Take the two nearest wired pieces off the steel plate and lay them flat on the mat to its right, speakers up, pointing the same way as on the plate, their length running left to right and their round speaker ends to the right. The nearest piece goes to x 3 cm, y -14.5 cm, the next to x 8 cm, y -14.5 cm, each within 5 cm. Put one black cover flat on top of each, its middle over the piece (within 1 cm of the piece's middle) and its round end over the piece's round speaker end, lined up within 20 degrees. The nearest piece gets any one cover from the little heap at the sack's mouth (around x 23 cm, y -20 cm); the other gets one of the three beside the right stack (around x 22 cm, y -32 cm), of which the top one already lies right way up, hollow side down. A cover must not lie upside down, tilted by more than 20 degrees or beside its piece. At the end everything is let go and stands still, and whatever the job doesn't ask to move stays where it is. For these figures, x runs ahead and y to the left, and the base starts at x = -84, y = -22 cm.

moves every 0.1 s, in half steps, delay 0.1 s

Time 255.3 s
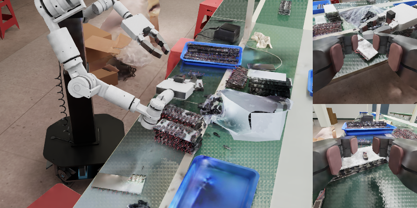C534 R541763705539523589592501460043e420722623 L508740730566546441432504426045e381731842 E500528

hold
hold
hold
hold
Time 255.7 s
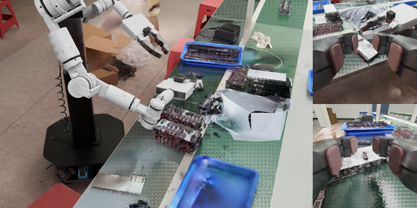C534 R541763705539523589592501460043e420722623 L508740730566546441432504426045e381731842 E500528

hold
hold
hold
hold
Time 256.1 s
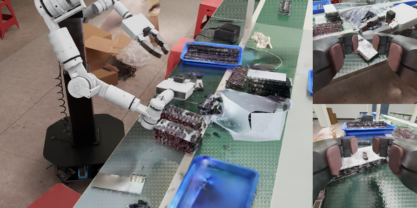C534 R541763705539523589592501460043e420722623 L508740730566546441432504426045e381731842 E500528

hold
hold
hold
hold
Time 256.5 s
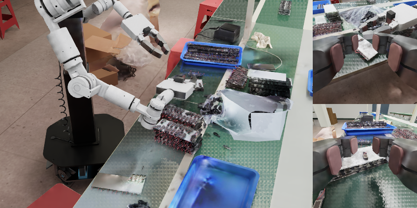C534 R541763705539523589592501460043e420722623 L508740730566546441432504426045e381731842 E500528

hold
hold
hold
hold
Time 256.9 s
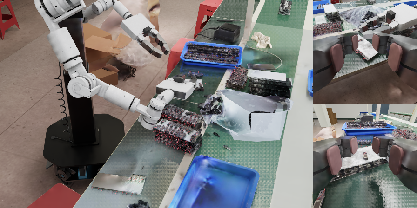C534 R541763705539523589592501460043e420722623 L508740730566546441432504426045e381731842 E500528

hold
hold
hold
hold
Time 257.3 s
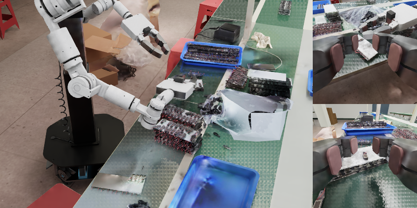C534 R541763705539523589592501460043e420722623 L508740730566546441432504426046e381731842 E500528

hold
hold
hold
hold
